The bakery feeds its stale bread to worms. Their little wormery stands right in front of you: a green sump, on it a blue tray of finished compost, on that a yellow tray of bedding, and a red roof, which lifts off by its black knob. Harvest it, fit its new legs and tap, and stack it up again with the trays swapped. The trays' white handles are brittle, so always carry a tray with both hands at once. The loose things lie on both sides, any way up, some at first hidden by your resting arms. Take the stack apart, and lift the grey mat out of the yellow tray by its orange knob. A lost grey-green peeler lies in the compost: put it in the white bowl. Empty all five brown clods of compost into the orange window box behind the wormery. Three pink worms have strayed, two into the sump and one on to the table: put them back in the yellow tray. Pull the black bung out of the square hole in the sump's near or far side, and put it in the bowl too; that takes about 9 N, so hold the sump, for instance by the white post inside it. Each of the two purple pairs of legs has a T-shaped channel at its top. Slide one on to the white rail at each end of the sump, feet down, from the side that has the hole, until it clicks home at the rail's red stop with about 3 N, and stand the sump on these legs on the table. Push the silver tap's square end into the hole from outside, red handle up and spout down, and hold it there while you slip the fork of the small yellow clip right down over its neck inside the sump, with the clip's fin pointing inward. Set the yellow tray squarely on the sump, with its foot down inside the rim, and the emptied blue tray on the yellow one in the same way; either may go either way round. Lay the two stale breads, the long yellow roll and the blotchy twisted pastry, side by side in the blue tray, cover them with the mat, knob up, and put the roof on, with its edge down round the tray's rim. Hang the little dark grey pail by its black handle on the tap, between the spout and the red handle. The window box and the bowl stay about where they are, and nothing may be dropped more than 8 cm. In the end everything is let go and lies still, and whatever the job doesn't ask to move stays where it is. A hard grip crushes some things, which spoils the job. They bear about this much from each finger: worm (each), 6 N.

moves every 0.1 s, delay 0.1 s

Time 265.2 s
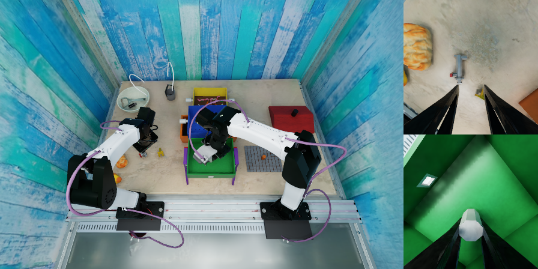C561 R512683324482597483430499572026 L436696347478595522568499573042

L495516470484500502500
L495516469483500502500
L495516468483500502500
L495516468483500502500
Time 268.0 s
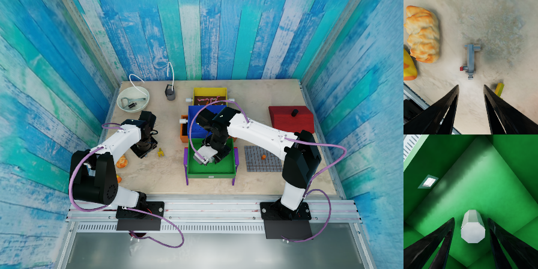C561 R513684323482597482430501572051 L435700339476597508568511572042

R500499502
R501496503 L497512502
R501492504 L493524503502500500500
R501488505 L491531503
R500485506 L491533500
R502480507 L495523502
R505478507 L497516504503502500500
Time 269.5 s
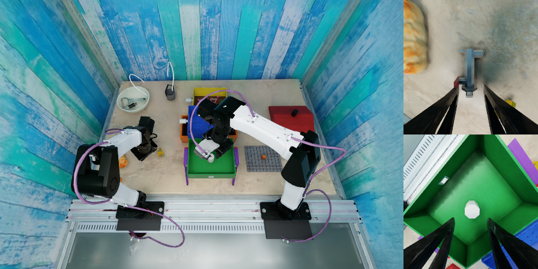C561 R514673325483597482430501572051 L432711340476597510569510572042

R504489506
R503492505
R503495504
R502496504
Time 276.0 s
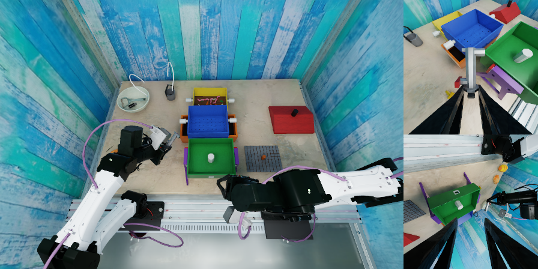C561 R520649289446573541418443494042 L469671333553566553573496432024

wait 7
L507497497504507500490
L515495494507514500490
L522494491510520500490
L526493490512523500490
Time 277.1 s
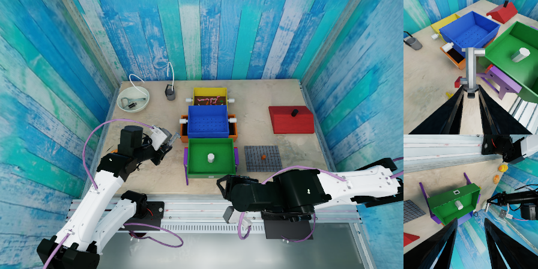C561 R520649289446573541418443494042 L471670332557564551567500425024

L527493489514525500490
L527494488514525500490
L527496487514525500490
L527498485514525500490
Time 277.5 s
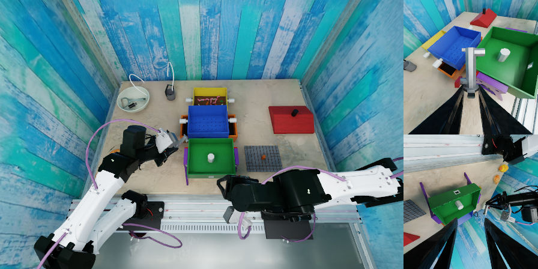C561 R520649289446573541418443494042 L479666330569557545547512413024

L526500484514525500490
L526502484513525500490
L525504483512525500490
L525505482512525500490
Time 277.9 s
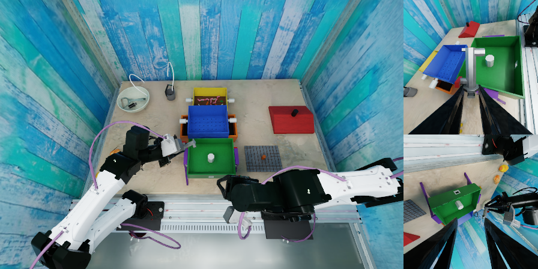C561 R520649289446573541418443494042 L486662326579550537525528407024

L525506481513525500490
L524506480513525500490
L523507480513524500490
L523507479513524500490
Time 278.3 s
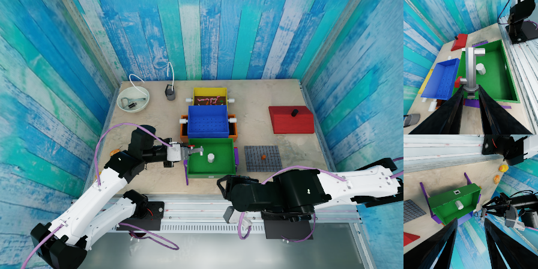C561 R520649289446573541418443494042 L494661321586546524503542409024

L522506478513524500490
L522507478513524500490
L521505478513524499490
L521503478513524499490
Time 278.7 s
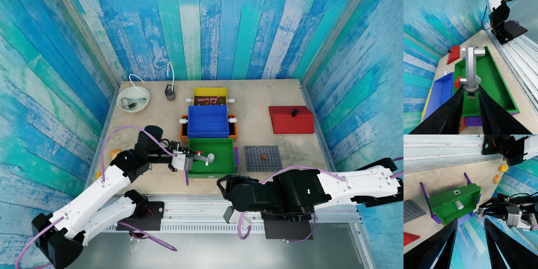C561 R520649289446573541418443494042 L500661315590543510483555418024

L521500477514524498490
L521497477514524498490
L520494479514523497490
L518495482512521497490
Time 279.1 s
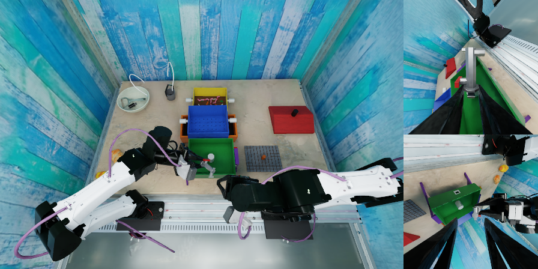C561 R520649289446573541418443494042 L507660309591542495466566433024

L515497484510518498490
L510500488506512499490
L508501489504510500490
L506502490502509500490
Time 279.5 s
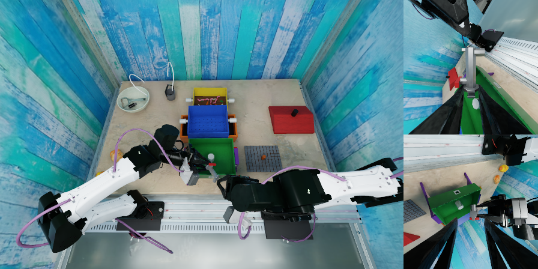C561 R520649289446573541418443494042 L511658306590541488459573446024

L507502489502510501490
L507503489501510502490
L506504487500510503490
L505507487499509504490
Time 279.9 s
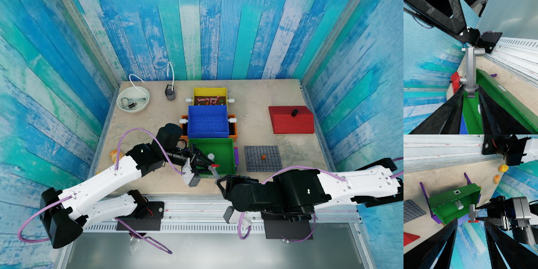C561 R520649289446573541418443494042 L514656305590541484457578455024

L501510488497507505490
L498512490495505505490
L497512491494503505490
L497512491493503505490
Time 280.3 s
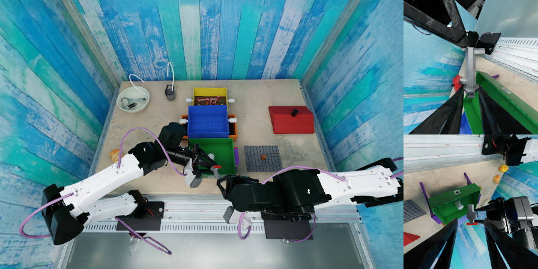C561 R520649289446573541418443494042 L515656304589541481455579459024

L497512492493502505490
L497512492493502505490
L497510493494502504490
L497507494495501503490
